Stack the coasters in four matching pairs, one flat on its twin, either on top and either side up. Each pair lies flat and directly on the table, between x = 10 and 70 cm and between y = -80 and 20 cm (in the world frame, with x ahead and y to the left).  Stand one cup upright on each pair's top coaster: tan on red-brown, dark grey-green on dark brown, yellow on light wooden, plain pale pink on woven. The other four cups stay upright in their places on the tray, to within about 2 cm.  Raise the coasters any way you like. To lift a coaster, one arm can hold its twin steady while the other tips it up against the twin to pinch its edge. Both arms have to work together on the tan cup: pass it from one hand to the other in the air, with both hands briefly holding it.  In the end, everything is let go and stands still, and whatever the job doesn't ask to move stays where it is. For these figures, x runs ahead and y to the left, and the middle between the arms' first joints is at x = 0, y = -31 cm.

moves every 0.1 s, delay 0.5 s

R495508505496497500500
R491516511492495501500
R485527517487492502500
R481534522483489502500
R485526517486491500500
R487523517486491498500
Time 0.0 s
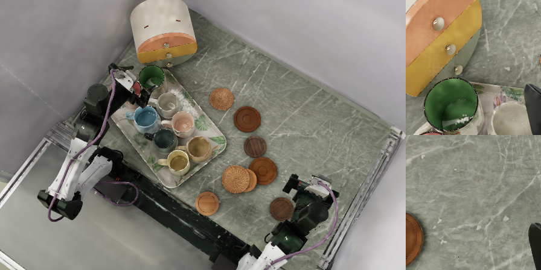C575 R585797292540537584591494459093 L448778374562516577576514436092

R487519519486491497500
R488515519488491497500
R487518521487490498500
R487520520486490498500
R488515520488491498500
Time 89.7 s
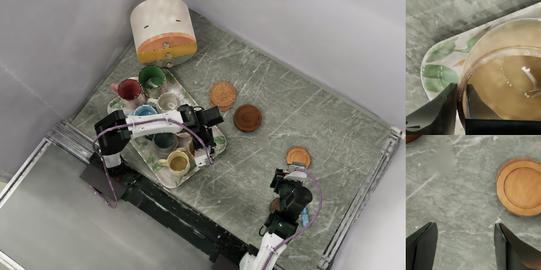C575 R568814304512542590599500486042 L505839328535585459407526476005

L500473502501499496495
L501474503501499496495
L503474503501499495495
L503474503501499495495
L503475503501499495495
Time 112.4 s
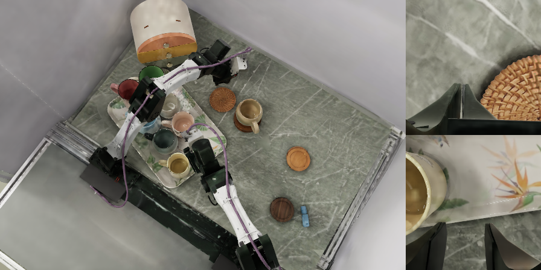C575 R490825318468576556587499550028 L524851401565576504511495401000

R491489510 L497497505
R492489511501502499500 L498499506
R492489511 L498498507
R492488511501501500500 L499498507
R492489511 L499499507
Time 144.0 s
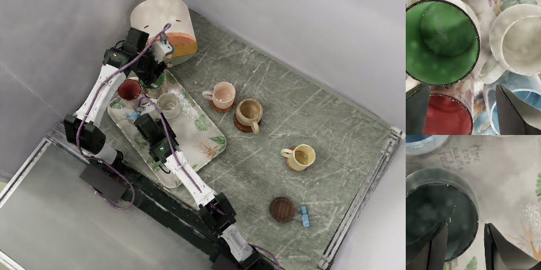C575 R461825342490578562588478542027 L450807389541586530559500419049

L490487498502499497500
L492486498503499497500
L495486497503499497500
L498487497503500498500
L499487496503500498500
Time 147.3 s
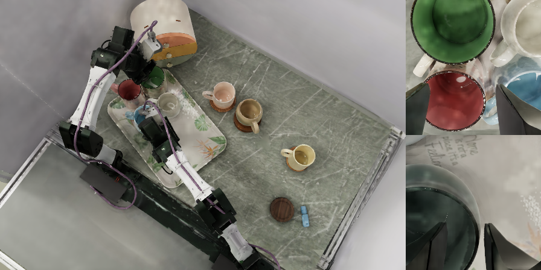C575 R465839342494579561588476540027 L444802389542585532560500420049

R500501503501499502473
R500501503501499501484
R499502500
R499502499
R499502498
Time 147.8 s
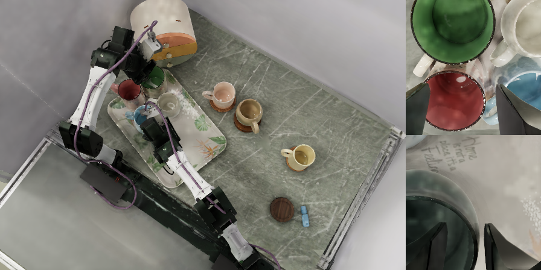C575 R465840343493578562588476540017 L444802389542585532560500420049

R500502498
R501502498
R501495498
R501488498
R501477498
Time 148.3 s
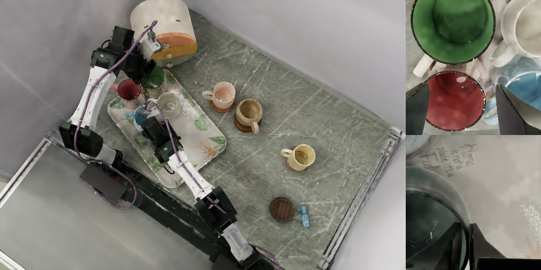C575 R465840344492577563588476541005 L444802389542585532560500420049

R501467498
R501460498
R499453503
R497459506504501503496
R497467507504501503496
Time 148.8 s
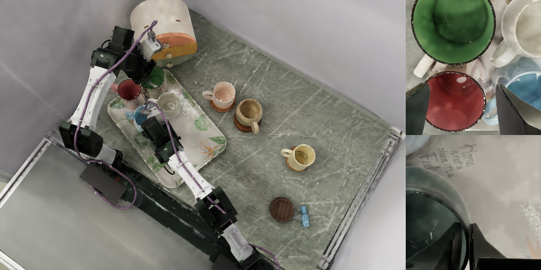C575 R465840344492577563588476541005 L444802389542585532560500420049

R498474506504501502496
R498476507504501502496
R497475509506501503496
R496475510506501503496
R496478510506501503496
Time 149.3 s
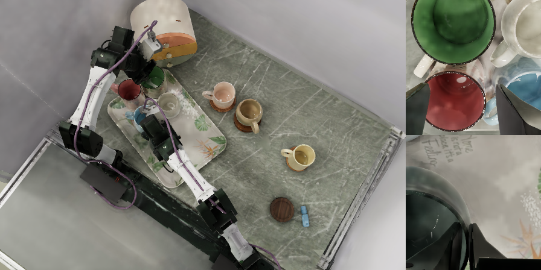C575 R465834342492580559587477543005 L444802389542585532560500420049

R497482508505501503496
R500490504503501501496
R502496501
R501496501
R501496501
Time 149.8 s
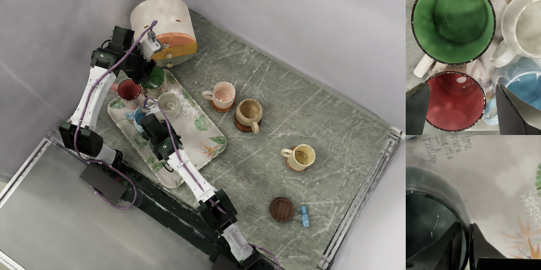C575 R465830342492580560587477543005 L444802389542585532560500420049

R501496501
R501497501
R500497501
R500497500
R500497500
R500497500
R499497500
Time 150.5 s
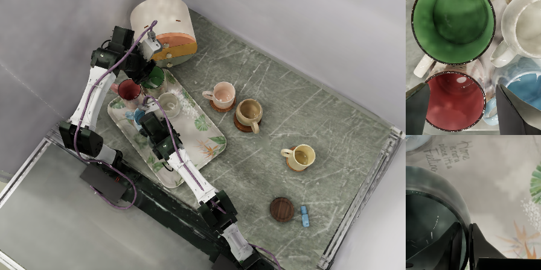C575 R465829343491579561588477542005 L444802389542585532560500420049

R499497500
R499497500
R499497500
R499498500
R499498500
R499498500
R508498495
R517498490
R530499483
R540500479
R537502482
R535505483
R532508482500497501496
R533512478499496501496
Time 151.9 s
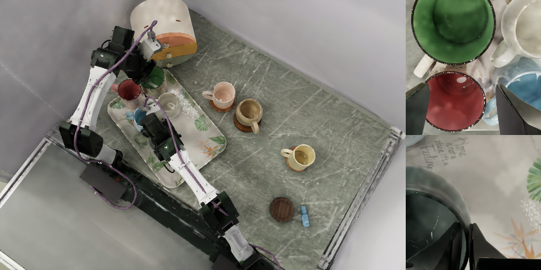C575 R469828341492578562588477541005 L444802389542585532560500420049

R524511482498495500496
R525510483499495500496
R526510483499495501496
R533514477498495500496
R526514481497496500496
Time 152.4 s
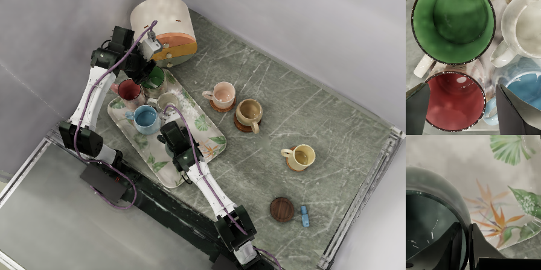C575 R485826333494577563590476537005 L444802389542585532560500420049

R525512483497496500496
R525514482497495500496
R532517476496495500496
R527517479496495499496
R526515480497495500496
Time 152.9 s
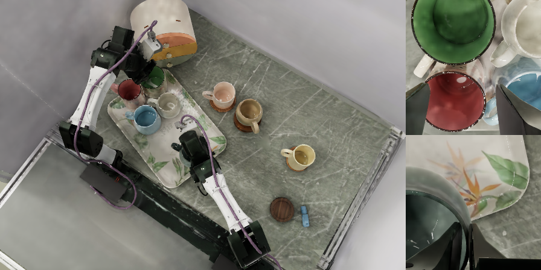C575 R499824326495577564590475537005 L444802389542585532560500420049

R525516480496494500496
R531520475495494500496
R525519479495494499496
R524518478495494500496
R523519477494493500496
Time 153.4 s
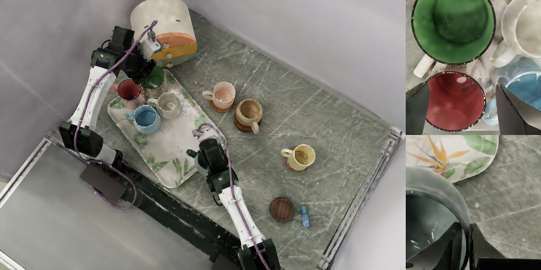C575 R511823320496575566590475535005 L444802389542585532560500420049

R529522472493493501496
R523522477493494500496
R523522475492493500496
R521523474492491501496
R526525470491491501496
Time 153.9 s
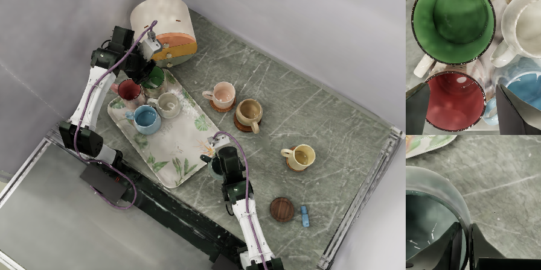C575 R524822314495574567590474535005 L444802389542585532560500420049

R521525474491492501496
R519524475491491501496
R518525475491490503496
R522526471491490504496
R517525474491492504496
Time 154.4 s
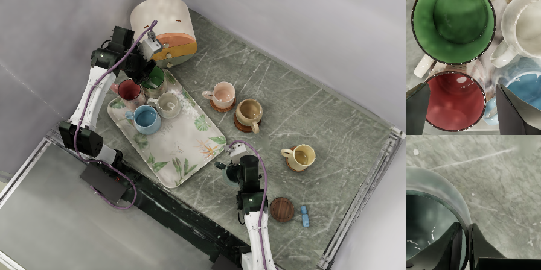C575 R539822307498573568591473532005 L444802389542585532560500420049

R514524475492490504496
R513525476492488505496
R518526473492489506496
R513525476492490506496
R510524478493489507496
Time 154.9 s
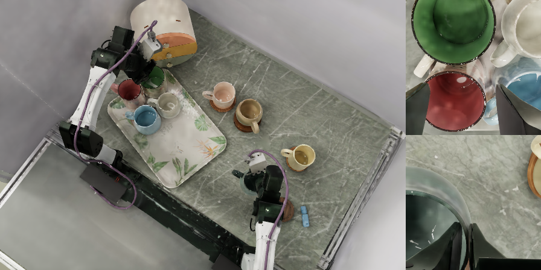C575 R554821299503574567591470530005 L444802389542585532560500420049

R509522479494487508496
R515521477495488509496
R509520483495490509496
R508518487497488509496
R506515490498487510496
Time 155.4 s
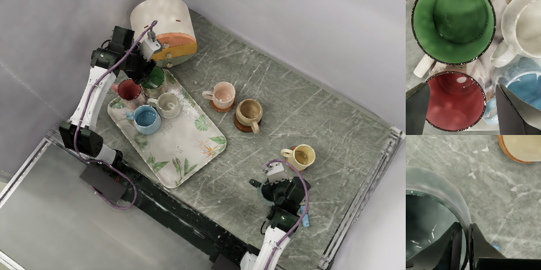C575 R567822291505576565590468531005 L444802389542585532560500420049

R503514492499488511496
R501520494499490510496
R491526499500490511496
R485531502501490512496
R482535503500492513496
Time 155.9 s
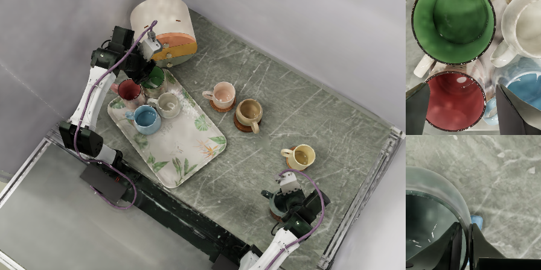C575 R578825282504578562589469534005 L444802389542585532560500420049

R481537503500493513496
R481532503500493513496
R481529504501494512496
R481528504501494512496
R481528503501494512496
